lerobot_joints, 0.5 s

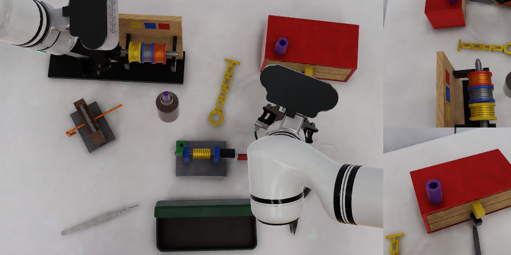R joints 70 106 -163 -72 37 69 115, 422 -117 49, 50 -18 -85, -35 -94 -1, 41. L joints -53 -101 81 49 132 80 -100, 485 172 128, 25 -31 -92, -97 -1 -26, 16. Camera 157 26 916, 26 2 -96, 7 -100 0
{"right_j1.pos": 70.3, "right_j2.pos": 105.7, "right_j3.pos": -163.1, "right_j4.pos": -71.6, "right_j5.pos": 36.8, "right_j6.pos": 69.2, "right_j7.pos": 114.8, "right_grip.pos": 62, "left_j1.pos": -52.7, "left_j2.pos": -100.8, "left_j3.pos": 80.6, "left_j4.pos": 48.9, "left_j5.pos": 131.6, "left_j6.pos": 80.2, "left_j7.pos": -99.9, "left_grip.pos": 24}

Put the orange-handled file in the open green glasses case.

{"right_j1.pos": 67.5, "right_j2.pos": 108.5, "right_j3.pos": -161.6, "right_j4.pos": -66.5, "right_j5.pos": 34.1, "right_j6.pos": 66.9, "right_j7.pos": 111.4, "right_grip.pos": 33, "left_j1.pos": -52.8, "left_j2.pos": -101.9, "left_j3.pos": 80.9, "left_j4.pos": 46.2, "left_j5.pos": 131.9, "left_j6.pos": 77.6, "left_j7.pos": -98.4, "left_grip.pos": 0}
